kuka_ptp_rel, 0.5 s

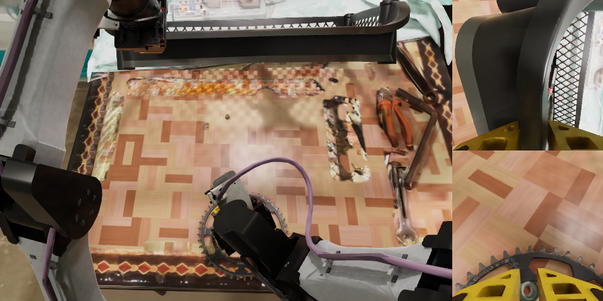R joints 57 89 25 23 20 14, 236 32 47, 67 42 -62, 55 -84 3, 11. L joints -14 116 134 -84 -6 -102, 439 141 284, 43 0 -90, 90 -1 43, 15. Camera -1 -2 705, 48 5 -88, 2 -100 -4

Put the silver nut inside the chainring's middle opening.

R: PTP_REL {A1 5.05, A2 5.45, A3 -3.17, A4 6.93, A5 3.72, A6 3.87}
R: GRIP(4.7)
L: GRIP(8.3)
